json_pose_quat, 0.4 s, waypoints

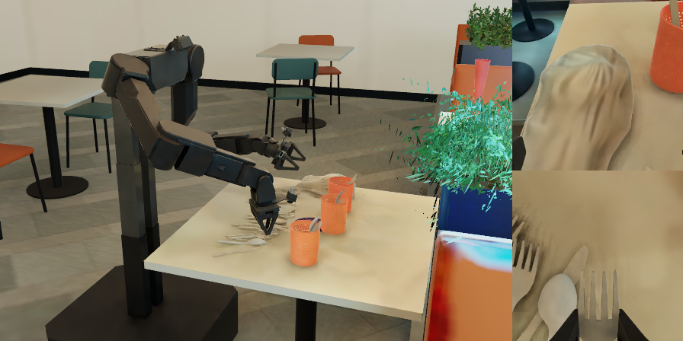R 477 -223 61, 9 5 -99, 62 -78 1, 23. L 440 251 117, 92 5 -38, 4 -100 -2, 99. Camera 1003 -1722 833, -33 88 -34, 94 35 0
{"right": {"position": [0.477, -0.223, 0.061], "rotation": [0.011, -0.943, -0.330, -0.051], "gripper": 0.023}, "left": {"position": [0.440, 0.251, 0.117], "rotation": [0.022, -0.830, -0.011, -0.556], "gripper": 0.099}}

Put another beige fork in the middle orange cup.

{"right": {"position": [0.528, -0.162, 0.137], "rotation": [0.028, -0.935, -0.257, -0.244], "gripper": 0.017}}
